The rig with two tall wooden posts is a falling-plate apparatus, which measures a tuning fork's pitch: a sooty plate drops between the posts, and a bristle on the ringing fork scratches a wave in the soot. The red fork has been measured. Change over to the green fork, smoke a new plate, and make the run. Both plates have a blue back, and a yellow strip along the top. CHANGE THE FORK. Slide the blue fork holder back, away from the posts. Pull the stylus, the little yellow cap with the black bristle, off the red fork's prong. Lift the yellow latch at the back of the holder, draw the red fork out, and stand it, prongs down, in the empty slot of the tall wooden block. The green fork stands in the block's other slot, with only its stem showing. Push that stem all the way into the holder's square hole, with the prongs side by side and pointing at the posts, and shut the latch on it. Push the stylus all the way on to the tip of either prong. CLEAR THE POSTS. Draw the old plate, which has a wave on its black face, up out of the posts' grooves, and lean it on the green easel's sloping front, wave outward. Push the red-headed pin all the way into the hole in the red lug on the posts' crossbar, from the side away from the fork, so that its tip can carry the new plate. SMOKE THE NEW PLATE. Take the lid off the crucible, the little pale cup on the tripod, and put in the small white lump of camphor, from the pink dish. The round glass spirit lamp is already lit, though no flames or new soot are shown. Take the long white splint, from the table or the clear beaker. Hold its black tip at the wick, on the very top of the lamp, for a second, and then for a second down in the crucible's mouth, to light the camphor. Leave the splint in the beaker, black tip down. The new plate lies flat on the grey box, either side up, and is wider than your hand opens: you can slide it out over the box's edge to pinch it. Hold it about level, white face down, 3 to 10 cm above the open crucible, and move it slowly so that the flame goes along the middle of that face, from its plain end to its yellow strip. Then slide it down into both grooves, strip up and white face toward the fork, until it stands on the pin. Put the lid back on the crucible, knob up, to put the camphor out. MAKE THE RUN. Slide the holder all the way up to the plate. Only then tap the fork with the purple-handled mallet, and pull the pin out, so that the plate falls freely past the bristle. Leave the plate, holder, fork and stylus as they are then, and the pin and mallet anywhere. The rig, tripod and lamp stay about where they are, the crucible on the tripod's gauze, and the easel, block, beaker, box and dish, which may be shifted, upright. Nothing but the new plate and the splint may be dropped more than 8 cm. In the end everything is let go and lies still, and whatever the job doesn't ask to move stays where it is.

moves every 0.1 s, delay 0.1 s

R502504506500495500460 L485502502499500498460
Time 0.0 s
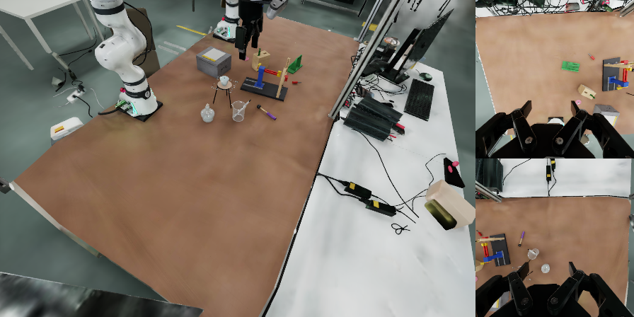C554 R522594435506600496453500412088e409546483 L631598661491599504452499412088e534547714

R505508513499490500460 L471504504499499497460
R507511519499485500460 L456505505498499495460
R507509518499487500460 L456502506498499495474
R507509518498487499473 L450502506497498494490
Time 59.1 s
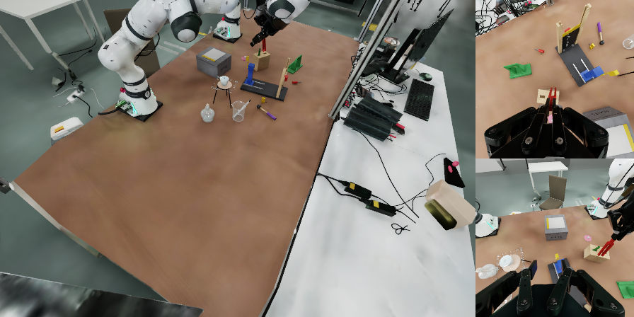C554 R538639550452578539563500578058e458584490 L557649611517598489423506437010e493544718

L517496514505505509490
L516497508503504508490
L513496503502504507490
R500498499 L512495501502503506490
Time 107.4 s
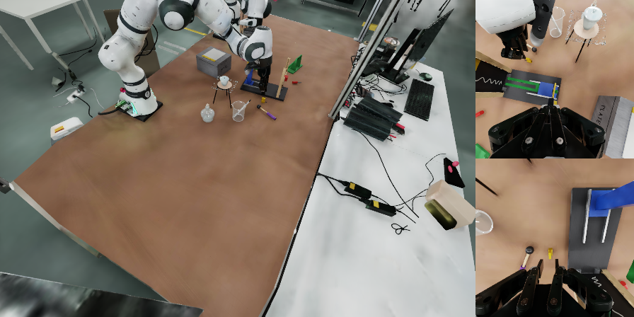C554 R559697522516599494535500594030e452575488 L536677571494593464401500516000e524552690

L505501517
L513497530
L515496534
L521492544503500499500
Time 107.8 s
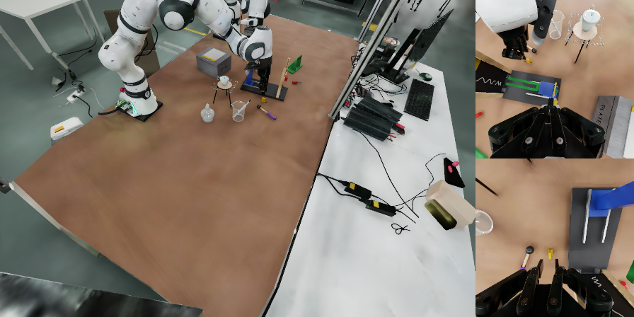C554 R559697522516599494535500594030e452575488 L538677573492592462401499517000e524551692

L522488550503500499500
L517486544503500499500
L516481543
L514479541
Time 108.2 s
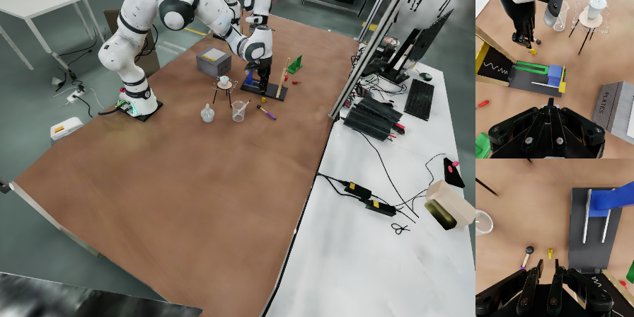C554 R559697522516599494535500594030e452575488 L545676584493593464401498516000e522549698

L513479539
L509482530
L507483527501501499500
L505484523
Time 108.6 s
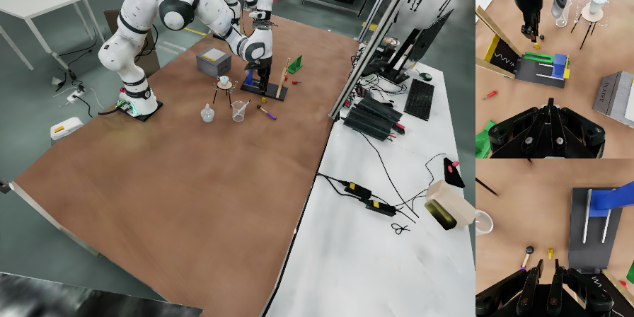C554 R559697522516598494535500594030e452575488 L549674592493593465401499516000e519546703

L505485521
L505486520501500499500
L504486519
L504487518
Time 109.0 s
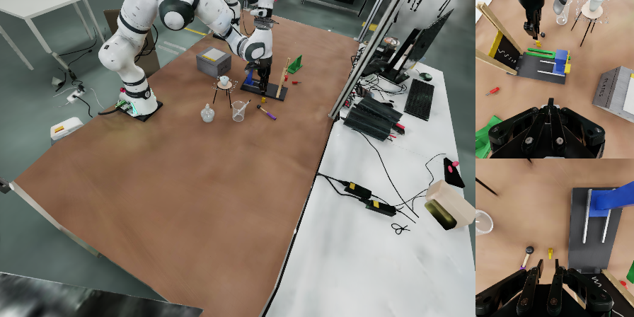C554 R559697522516598494535500594030e452575488 L551672596493594465401499517000e517545706

L504487517
L504487517
L504487516
L502487513
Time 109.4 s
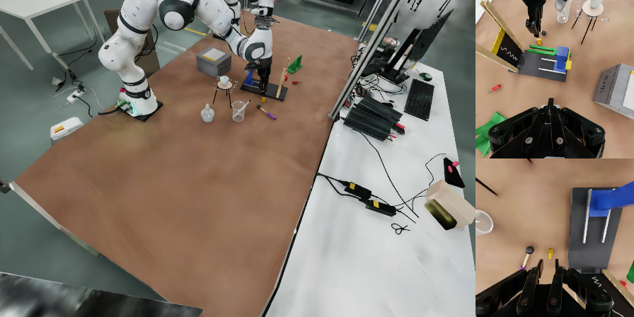C554 R559697522516598494535500594030e452575488 L552672599493594466401499517000e516545708

L501488511
L500488509
L499489508
L499489508
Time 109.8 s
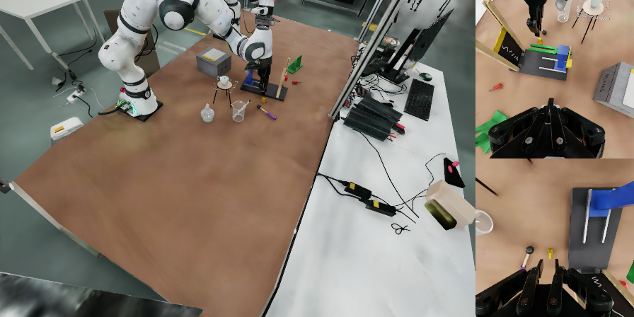C554 R559697522516598494535500594030e452575488 L553671599494594466401499517000e515544709

L499489508
L499490507
L499492505
L499496503
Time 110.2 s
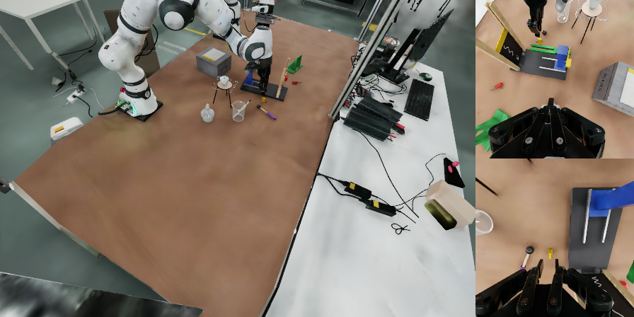C554 R559697522516598494535500594030e452575488 L553668601494594466401500517000e513544711

hold
L499502499
L499503497
L499502497
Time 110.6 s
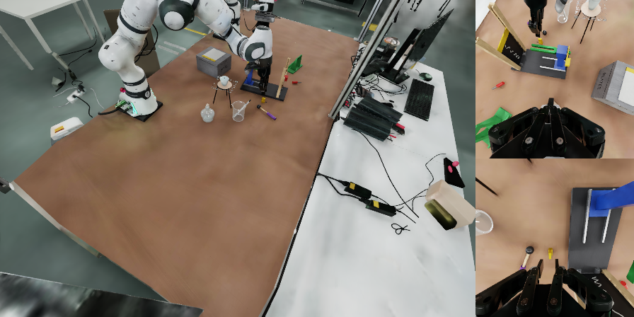C554 R559697522516598494535500594030e452575488 L553668602494594466401500517000e512544712

L499502496
L499502496
L500502497
L501502497
L501502497
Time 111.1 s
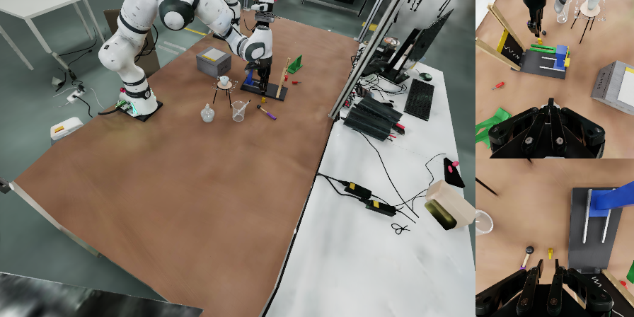C554 R559697522516598494535500594030e452575488 L552668602494594466401500517000e512544712

L501502497
L500502497
L500502497
L501502497
L501501496
L501499496
L501499497
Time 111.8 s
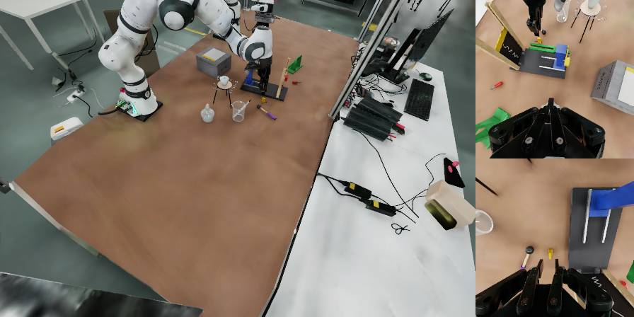C554 R559697522516598494535500594030e452575488 L552669601493594466401499517000e512544711

L501499498
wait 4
R501510499500498500500
R502518499500496500500
R503524499501495500500
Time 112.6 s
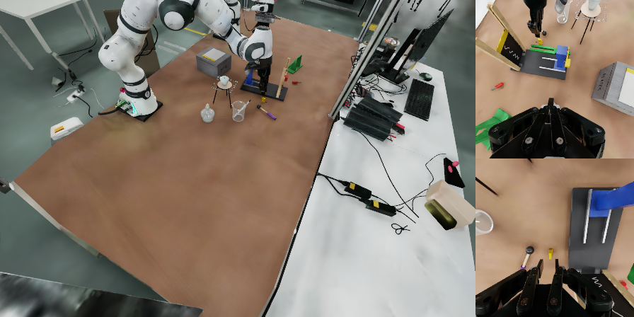C554 R559698522516599494534501594030e452576488 L553669601494594466401499517000e513544711

R504523500501495500500
R506520500501497499500
R507516500
R507512501
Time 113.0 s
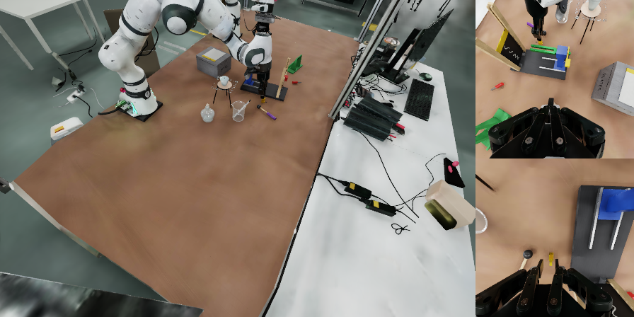C554 R559705521515599495531501595030e454579487 L553669601494594466401499517000e513544711

R506511501
R506510502
R505507502
R505507501
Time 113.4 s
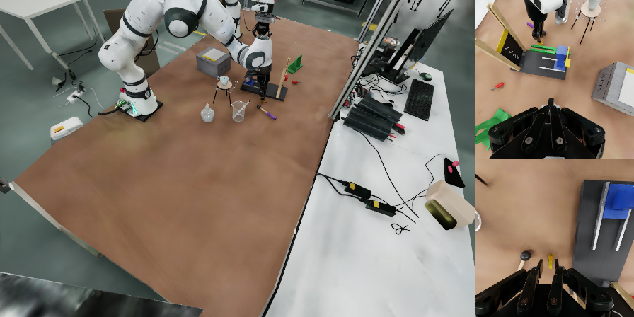C554 R560708521515599495530501595030e456581487 L553669601494594466401499517000e513544711

R505507501
R505505501
R504504501
R504502501
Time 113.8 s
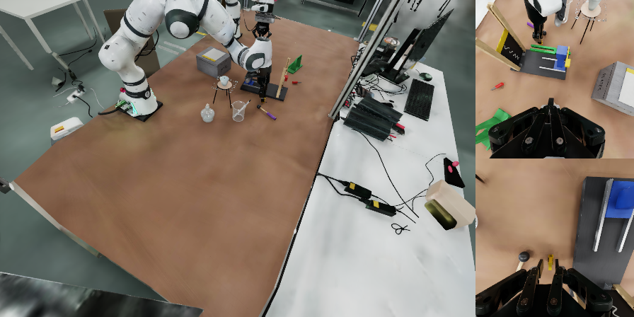C554 R560709521515599495530501595030e456582487 L553669601494594466401499517000e513544711

R504501501
R504501501
R503501501
R502501501
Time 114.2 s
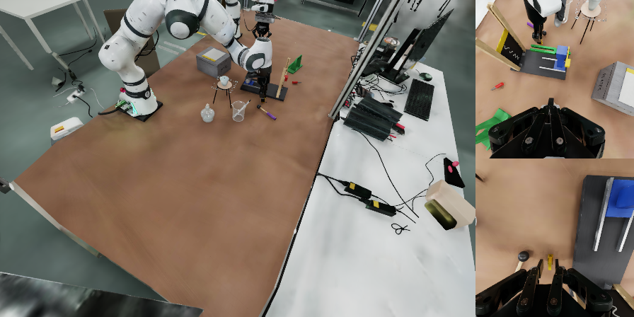C554 R561709521516599495529500596030e457582487 L553669601494594466401499517000e513544711

R501501501
hold
hold
hold
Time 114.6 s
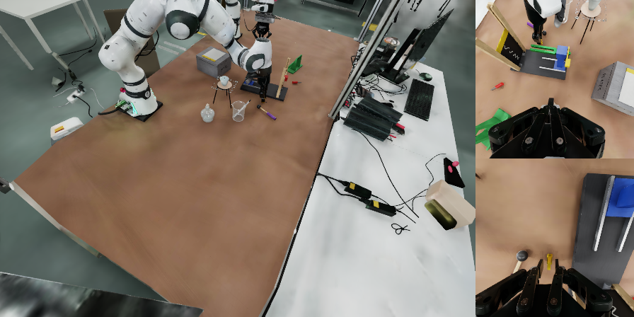C554 R561710522516599495529500596030e457582487 L553669601494594466401499517000e513544711

hold
R500500500500500500470
R500500500500500500470
R500500500500500500470
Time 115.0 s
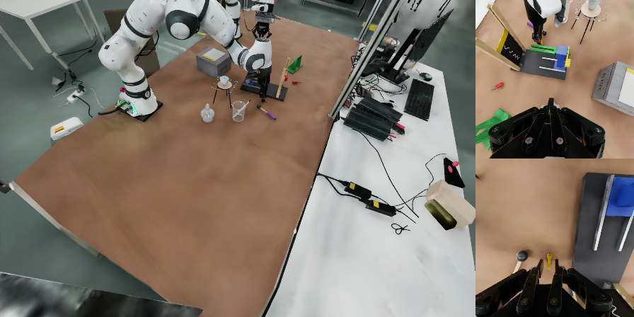C554 R561710522516599495530500596015e457582487 L553669601494594466401499517000e513544711

R500500500500500500485
R500500500500500500493
R500500500500500500493
R500500500500500500493
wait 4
R500486501
R500473501
R503456509
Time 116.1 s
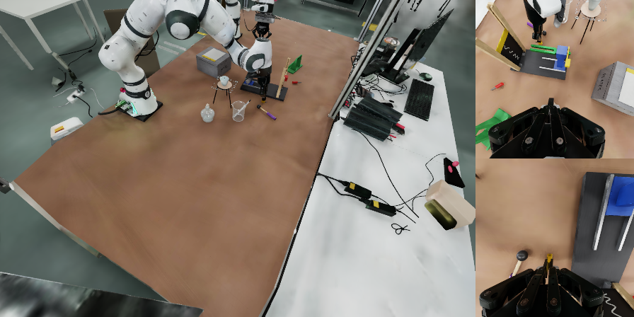C554 R563707522518598495530499596007e456581488 L553669601494594466401499517000e513544711

R503443516
R504437527500502503493
R506436535501502504493
R509442543501503505493
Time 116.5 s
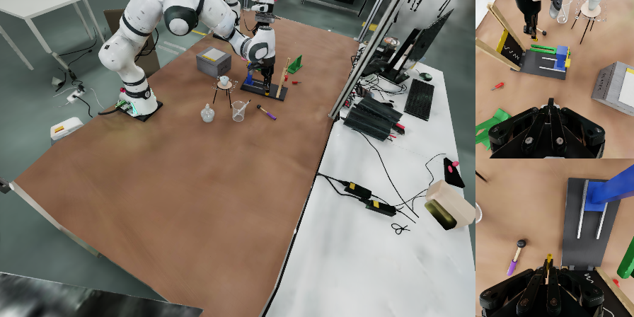C554 R567691530518598495531499595007e454579491 L553669601494594466401499517000e513544711

R512450549501503505493
R512464548501503505493
R512478544502502505493
R511490536503502505493
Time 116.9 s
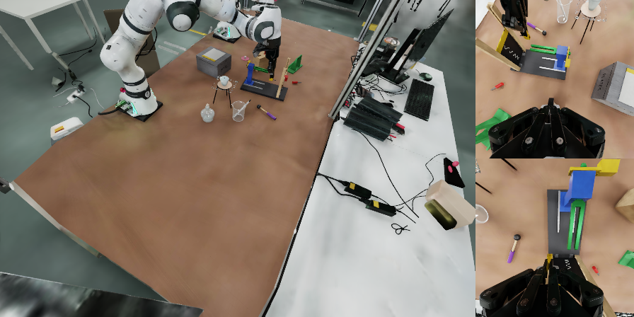C554 R571678542517598493533501595007e455579496 L553669601494594466401499517000e513544711

R510498528503502505493
R508500522503502504493
R504501515503501504493
R501501514503501504493
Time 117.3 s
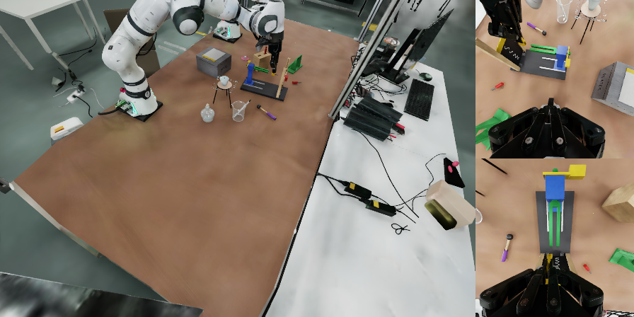C554 R574678548516598493534501594007e457584501 L552669601494594466401499517000e513544711

R498501512502501504493
R496502513502501504493
R495502514502501504493
R492501513502501504493
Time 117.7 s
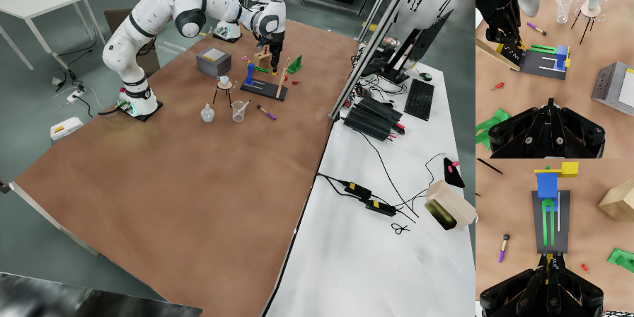C554 R575679551516599494534501594007e458587502 L552669601494594466401499517000e513544711

R489500511502500503493
R489499508502500503493
R490498505502500503493
R490498504502500503493
